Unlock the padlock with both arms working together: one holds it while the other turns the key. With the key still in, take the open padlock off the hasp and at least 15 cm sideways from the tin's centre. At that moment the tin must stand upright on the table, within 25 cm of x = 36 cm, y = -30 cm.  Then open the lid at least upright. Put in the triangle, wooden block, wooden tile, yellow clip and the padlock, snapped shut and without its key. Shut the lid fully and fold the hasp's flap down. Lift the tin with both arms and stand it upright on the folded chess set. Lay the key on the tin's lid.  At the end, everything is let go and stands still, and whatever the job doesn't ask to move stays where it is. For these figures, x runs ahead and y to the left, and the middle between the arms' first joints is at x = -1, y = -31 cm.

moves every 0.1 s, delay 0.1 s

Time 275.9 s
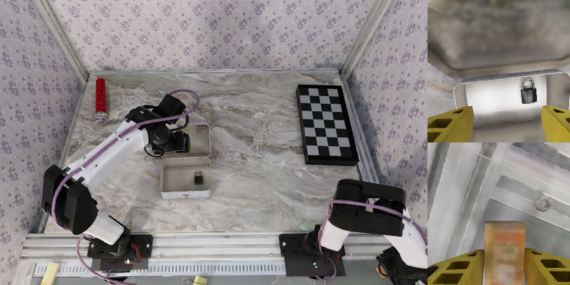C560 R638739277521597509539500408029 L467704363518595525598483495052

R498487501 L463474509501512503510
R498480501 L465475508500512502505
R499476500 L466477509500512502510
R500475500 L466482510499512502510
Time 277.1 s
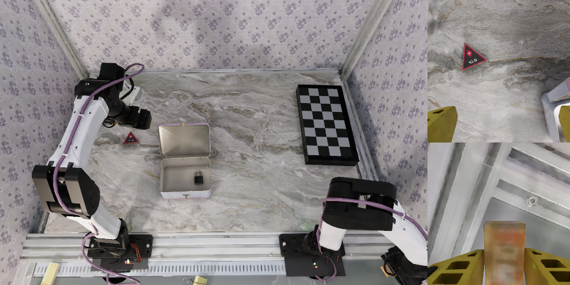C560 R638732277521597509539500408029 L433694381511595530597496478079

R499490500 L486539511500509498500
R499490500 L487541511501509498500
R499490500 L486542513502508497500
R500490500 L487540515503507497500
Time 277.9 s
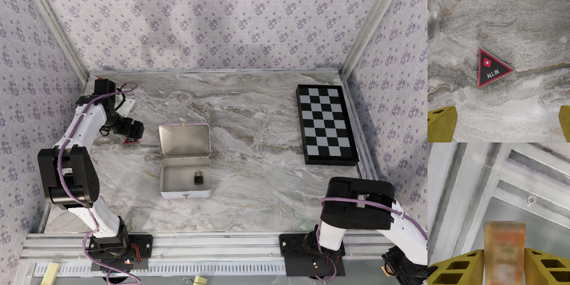C560 R638731277522597509539500408029 L422716388510595529596499471079

R500494500 L496520505502505496500
R500494500 L497519503501504496500
R500494500 L498517502500504496500
R500494500 L500514500500504496500
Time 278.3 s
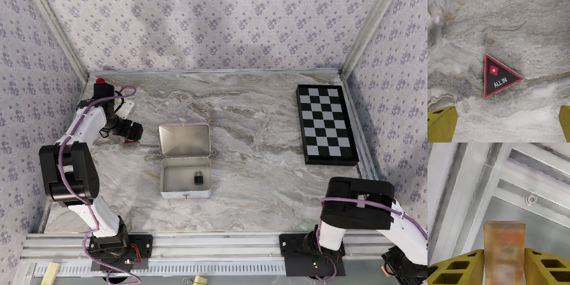C560 R638731277522597509539500408029 L420720390510594532595500469079

R500494500 L500514499499504496500
R500495500 L500515497499504496500
R499497501 L499516497499503496500
L499516497498503496500
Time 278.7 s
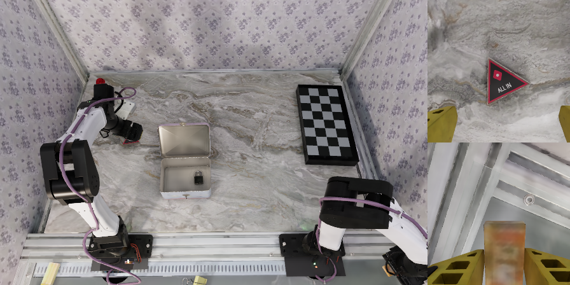C560 R639730277522597509539500408029 L419722391510594533595501468079

L500513497499503496500
L502510497499503495500
L502508495499503495500
L503507495498503495500
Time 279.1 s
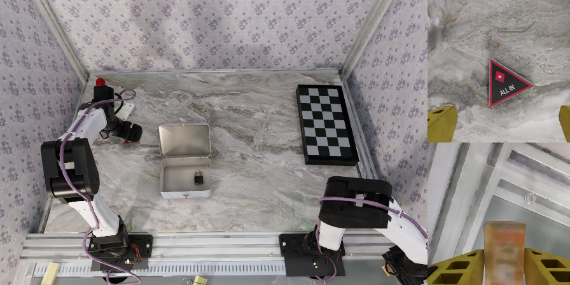C560 R638730277522597509539500408029 L419724392510594533595501468079

L503507494498503495500
L503507494498502496500
L503507494498502496500
L503507494498502496500
L503507494498502496500
L503507494498502496500
L502507495498502496500
L502505496499502497500
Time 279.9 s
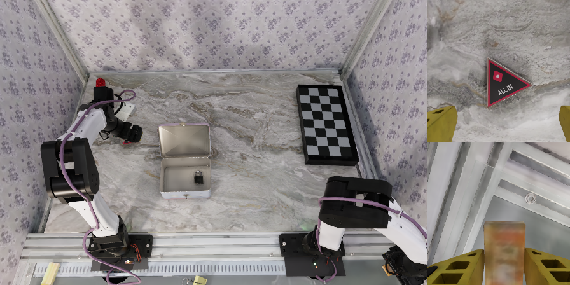C560 R638730277522597509539500408029 L419725391512594532594500467079

L502503498
L502502499
hold
hold
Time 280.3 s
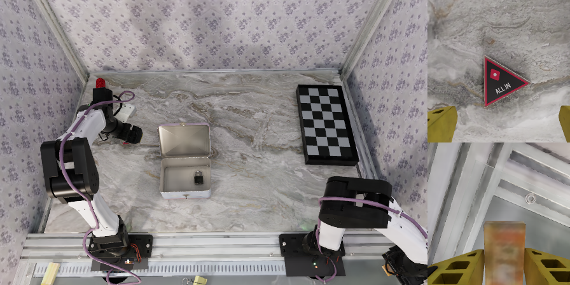C560 R638730277522597509539500408029 L419726390514594531594498466079

hold
R498496514501497501500 L502508502
R495492528501494502500 L502515505499501499500
R492489539501492502500 L503521506499502499500
R487489541501492503500 L503521507
R484491540501494504500 L504519507
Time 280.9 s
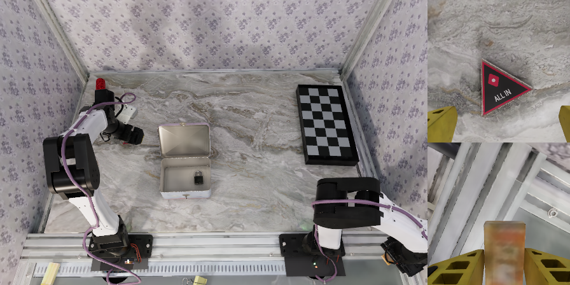C560 R638727287522597511548499412029 L419731391515594530594496465079

R482492539501495505500 L504516508502502500500
R480493538501495506500 L504515507502502500500
R480493537501496506500 L504514506
R480492536501496505500 L504513506
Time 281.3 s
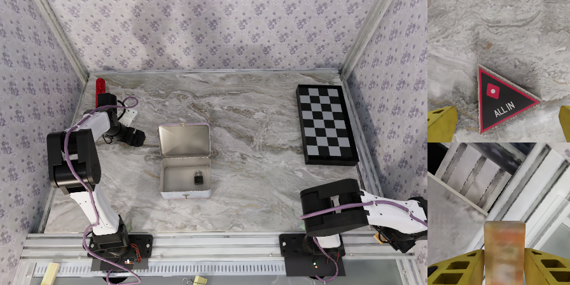C560 R634723302518597515558501419029 L419736393515594530594496465079

R486494523500500503500 L504508504
R485494522500500503500 L504508503
R484493525499499503500 L504508502
R481491533500496503500 L504511502
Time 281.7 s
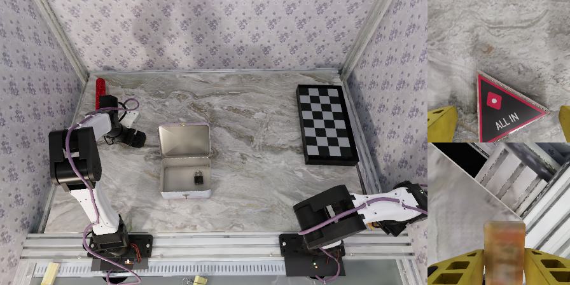C560 R629721312515597517563503423029 L419739394515594531594497465079

R486493522 L504509501
R485494520500500502500 L504505501
R482494523499500503500 L504504499
R477491532499496503500 L504505498
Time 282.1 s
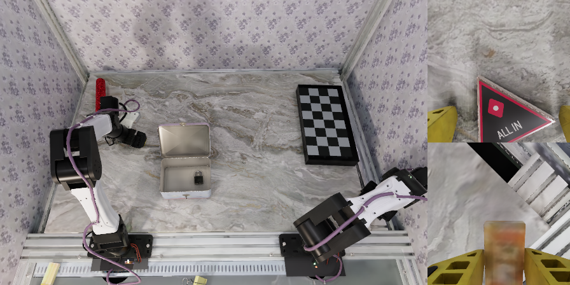C560 R623719322512598518569505427029 L419740395515594532593497465079

R485493522 L504504497
R484495519499501502500 L504504497
R481497520498501503500 L504504497
R475495528498497503500 L504504497
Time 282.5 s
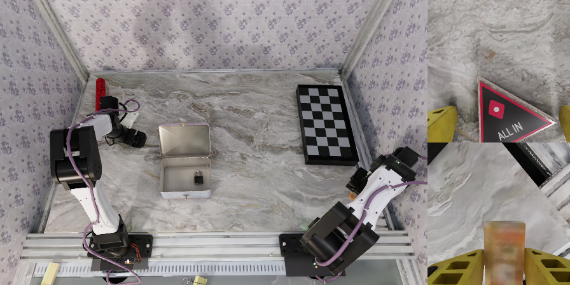C560 R616716332510597521573507433029 L419740395515593532593498465079

R484496519 L504504497
R483497518498501502500 L504504497
R480498519498500502500 L503504497
R472496526498497502500 L503504497
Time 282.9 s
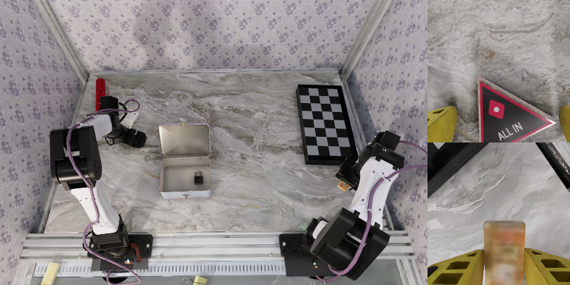C560 R608713340507597522577509437029 L419740395515593532593498465079

R482498518 L503504497
R482498517497501501500 L503504497
R479498518497500501500 L503504497
R472496524497497501500 L503504497
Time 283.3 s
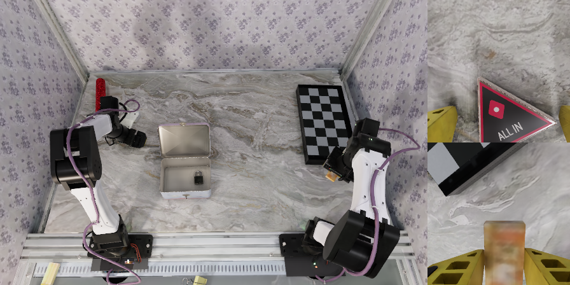C560 R599711348504597523581511442029 L419740395515593532593498465079

R481498517 L503504497
R481499515498500500500 L503504497498501500494
R477499515498499500500 L503504497498501500494
R469497520498497500500 L503504497498501500488
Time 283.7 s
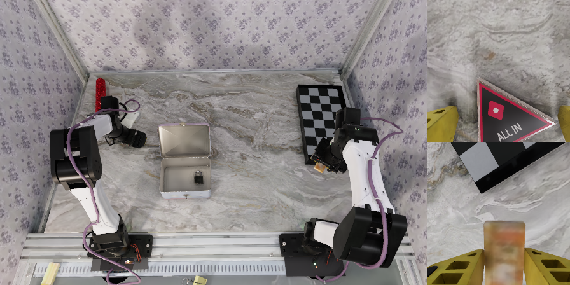C560 R590709354501597524584512447029 L419740395515593533593498464076

R479499516 L502502496498501500488
R479499514498500499500 L501502495498501500488
R475499514498499499500 L500502495498500500488
R467497517498497499500 L500502495498500500488
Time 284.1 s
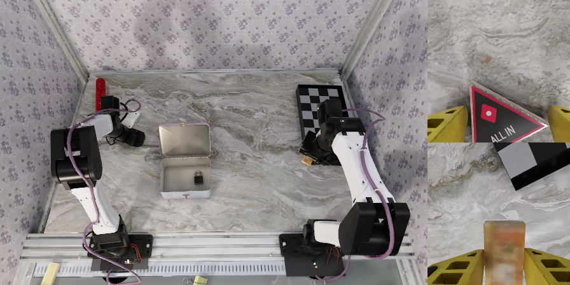C560 R580707360498597524587514452029 L420740395515593533593498464060

R477500513 L499502494497500500488
R478501511497500499500 L499502494497500500494
R475501511497499499500 L499502494497500500494
R466499514498497499500 L499502494497500500494
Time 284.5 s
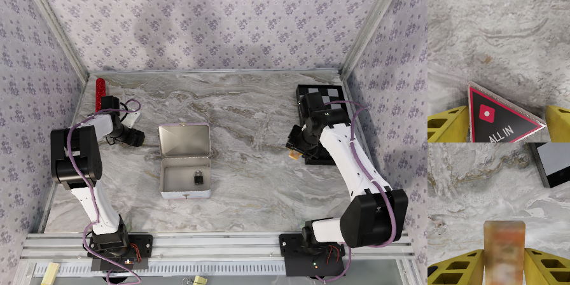C560 R571705363496597524589515456029 L420740396515593533593498463058

R476501511498498499500 L499502494497500500504
R477501509498499498500 L499502495
R473501508498498498500 L499502496
R465499510498496498500 L499502496
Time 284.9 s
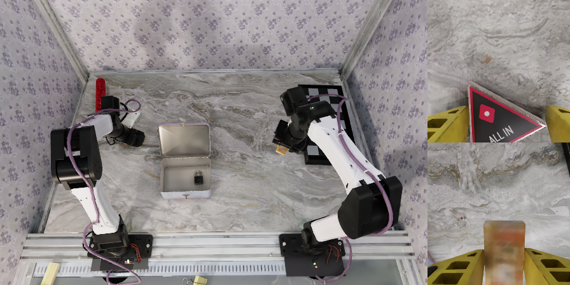C560 R558702367493597524591516462029 L420740396515593533593498463058

R475502508498498498500 L499502496
R476503507498499498500 L499494496
R473503505498499497500 L499487496
R464501506498497498500 L499480496
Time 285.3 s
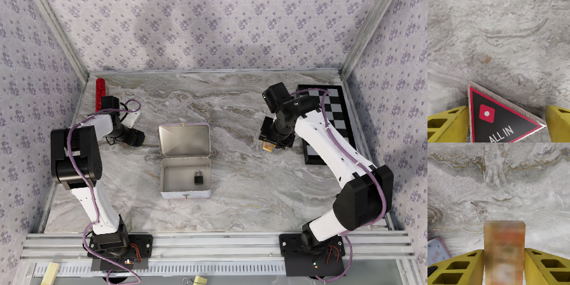C560 R547700369490597524593518467029 L420740395515593533593498463058

R474504505498498498500 L499480497
R476504504498498497500 L499477499
R473504502498498497500 L499473502
R463502503499496497500 L498469504503499501500
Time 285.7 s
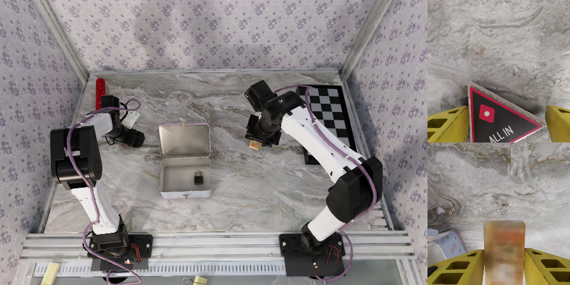C560 R536698370488596524594519472029 L420740393516595528593495463058

R473505502498497497500 L498470506504499501500
R476506501498498497500 L498469509506499501500
R473506500498498497500 L497467511507499501500
R465504500499497497500 L497466512508499501500
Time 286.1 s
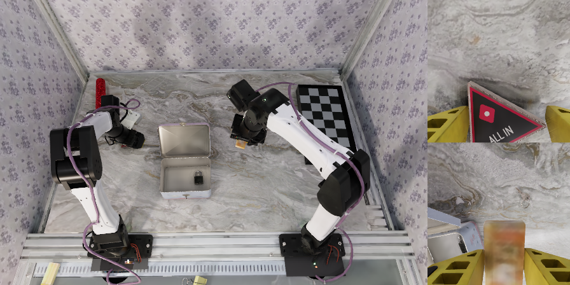C560 R524696369485596524595520477029 L421740391516596524593493463058

R473507500498497497500 L497466513509499501500
R475509498498498496500 L497466515509499501500
R473510497498498496500 L497466516510499501500
R465509497499497496500 L497466516510499502500
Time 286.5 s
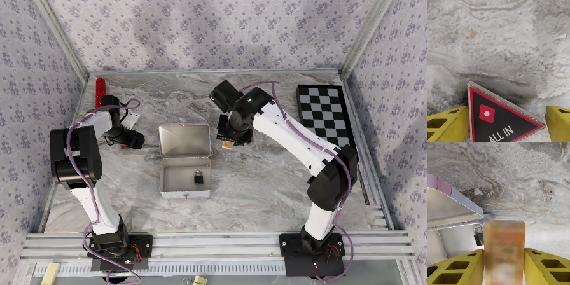C560 R514694368483596523596521482029 L421740390517596523593493463058

R459514492499495496500 L497467517511499502500
R461519491499496496500 L497467518511499502500
R465521492499497496500 L497467518511499502500
R465525492499497496500 L496467518511499502500
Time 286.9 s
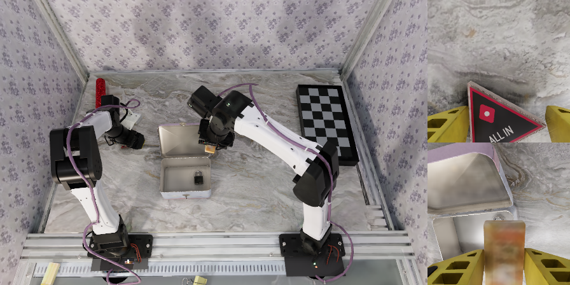C560 R499694364480596522597522490029 L421740390517596522593492463058

R465527492500497497500 L496467518511499502500
R464530492501497497500 L496467518511499502500
R464533492501497498500 L496467518511499502500
R462533494502497499500 L496467518511499502500
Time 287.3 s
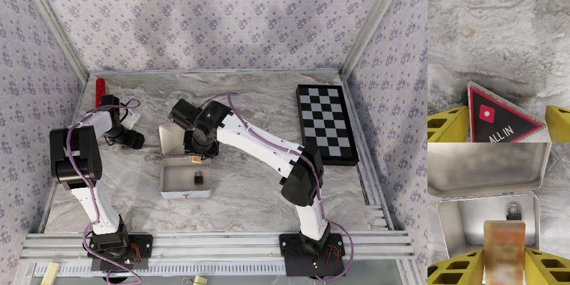C560 R488700357482597518598520495029 L421739390517596523593493463058

R463531497503497500500 L497469516510499501500
R469527501503498501500 L497479511507499501500
R473524503504499501500 L498492504
R477522504504500501500
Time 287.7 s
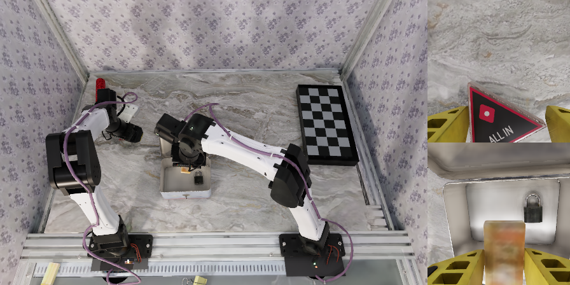C560 R479706352481597517598519500029 L420731394516594531593497463058

R478522504503499501500
R479522504503499501500
R482521506
R484518507
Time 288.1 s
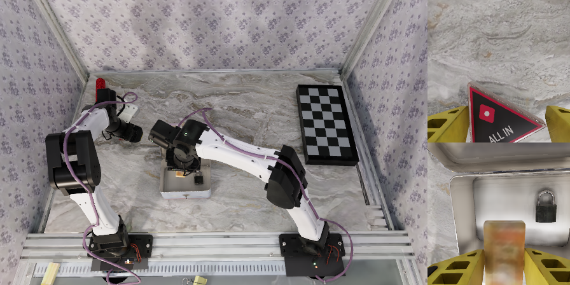C560 R475709351480596517598520502029 L420731394516594531593497463058

R486519507
R486519506
R485520506503500500500
R485520505
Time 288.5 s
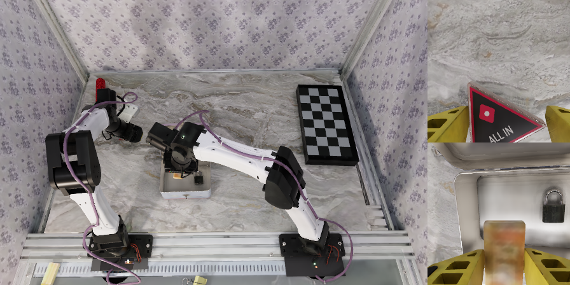C560 R473710350479596517598521502029 L420731394516594531593497463058

R487518507
R490516508
R491515509
R492515509
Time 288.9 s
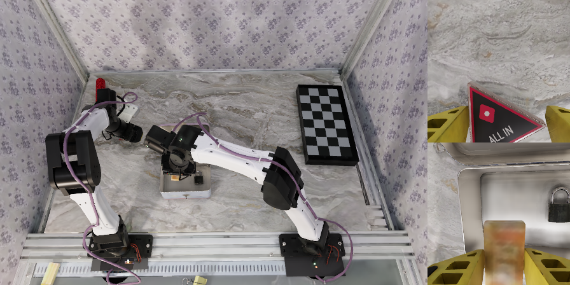C560 R472711349479596517598521503029 L420731394516594531593497463058

R492515509
R492515509
R492515509
R492515509
R494513508
R495509506
R495508506
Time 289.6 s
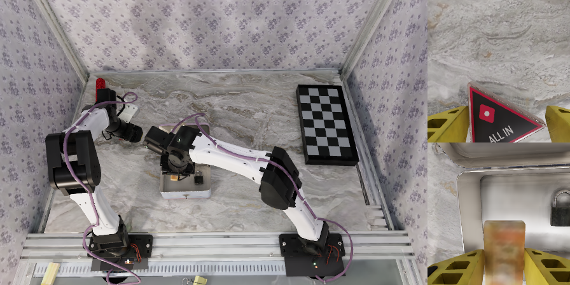C560 R471713350479596518598521502029 L420731394516594531593497463058

R496508506
R496508506
R496508505
R496508505
R496508505
R496508505
R496508505
R496508505
R497507505
R497507504
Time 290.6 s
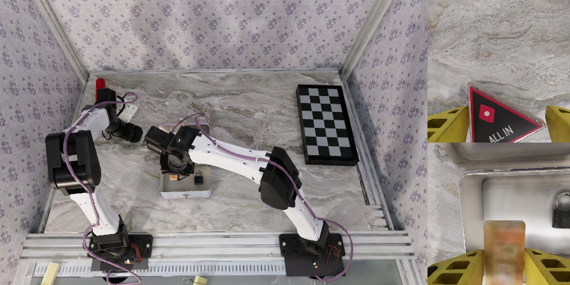C560 R470713350479596519598521502029 L420731394515594531593497463058

R497507504
R497507504
R497507504
R498506504
R498506504
R497520502501499499500
R497533501
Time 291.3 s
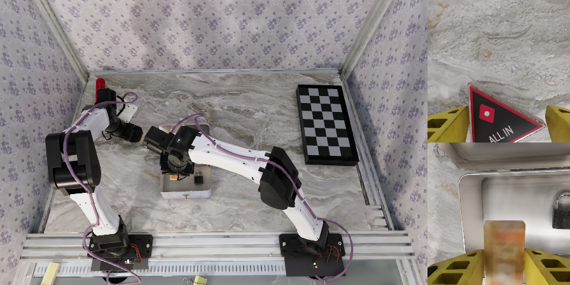C560 R470714350479596519598521502029 L420731394515594531593497463058

R498546500
R499552499
R497548501
R496545502
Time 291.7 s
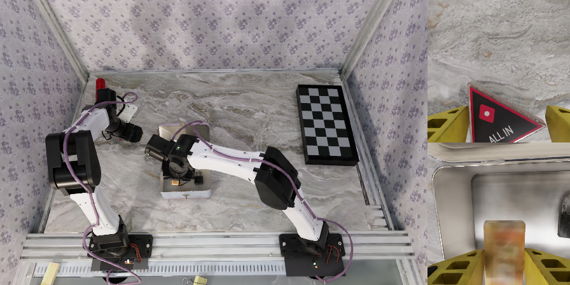C560 R470724350480596518598520503029 L420731394515594531593497463058

R496541503
R497539503
R498529502
R500521501
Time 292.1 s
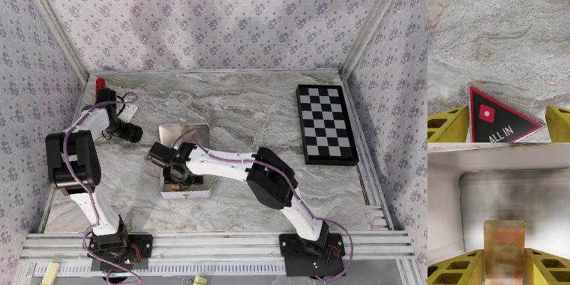C560 R469734350479596519598521503029 L420731394515594531593497463058

R501515501500499499514
R503513501500499499508
R504514500
R505514499
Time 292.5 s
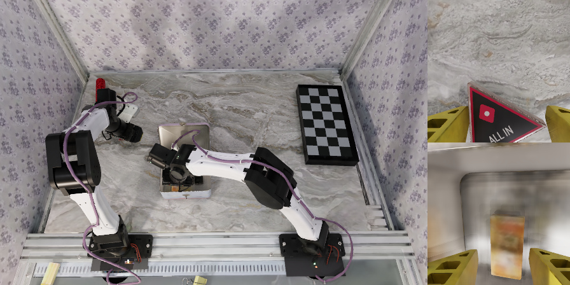C560 R468735350477595520597522503038 L420731394515594531593497463058

R506514499
R506514499
R506513499
R506513499
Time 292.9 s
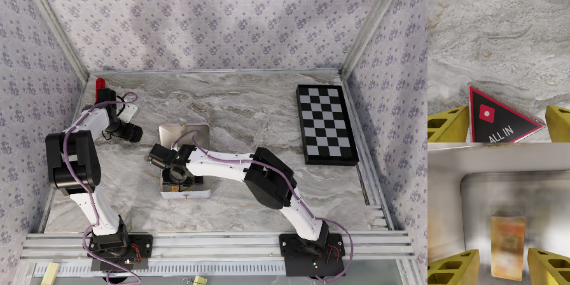C560 R468735350477595520597523503037 L420731394515594531593497463058

R506513499
R506498499
R506483499
R506476499
R506462496500498497500 L507483488499499499500
R510454492499497496500 L514467477498497498500
R513451482500493496500 L520451466497495498500
